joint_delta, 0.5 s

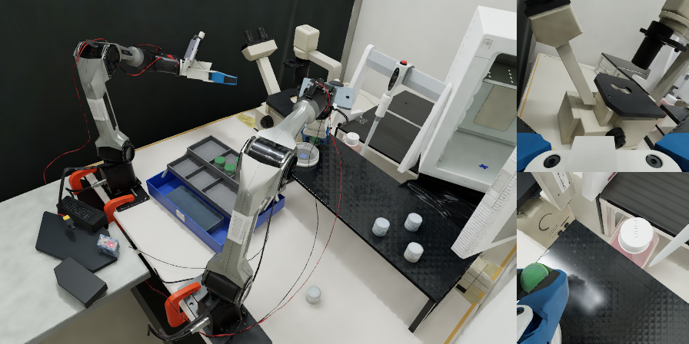R joints 20 109 -105 3 52 126, 494 -61 176, 49 34 -80, 57 -82 0, 30. L joints 35 90 -55 -90 60 -128, 457 306 218, 86 -48 -16, -38 -83 42, 59. Camera -255 -626 849, 50 54 -67, 77 -63 7

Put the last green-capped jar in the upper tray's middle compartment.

R583455533454460563470 L500500500500500500501
